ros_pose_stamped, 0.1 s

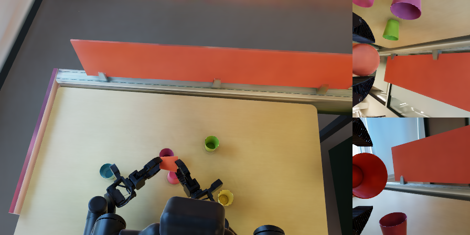R 362 53 212, 81 58 -14, -17 0 -98, 95. L 364 131 212, 69 -71 -12, 18 0 98, 57. Camera 16 43 1495, 41 2 -91, 7 -100 1
right_pose: {position: {x: 0.3619, y: 0.0530, z: 0.2118}, orientation: {x: -0.653, y: 0.380, z: -0.269, w: 0.597}}
right_gripper: {position: 0.0953}
left_pose: {position: {x: 0.3638, y: 0.1311, z: 0.2117}, orientation: {x: 0.675, y: 0.327, z: 0.211, w: 0.627}}
left_gripper: {position: 0.0566}

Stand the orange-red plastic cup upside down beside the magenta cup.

right_pose: {position: {x: 0.3504, y: 0.0203, z: 0.2100}, orientation: {x: -0.661, y: 0.376, z: -0.274, w: 0.589}}
right_gripper: {position: 0.0949}
left_pose: {position: {x: 0.3626, y: 0.1416, z: 0.2122}, orientation: {x: 0.689, y: 0.316, z: 0.218, w: 0.615}}
left_gripper: {position: 0.0448}
